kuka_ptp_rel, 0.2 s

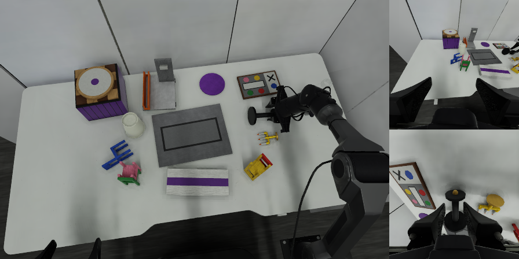R joints -7 122 -84 22 46 69, 457 -300 46, 26 24 -93, -97 3 -26, 39. L joints -4 0 -26 -2 63 0, 106 289 219, 84 -9 -54, -8 -100 4, 100. Camera 109 12 860, 36 -4 -93, -12 -99 0

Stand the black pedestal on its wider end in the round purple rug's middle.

R: PTP_REL {A1 0.38, A2 1.19, A3 0.16, A4 0.24, A5 -1.29, A6 -0.10}
R: GRIP(37.8)
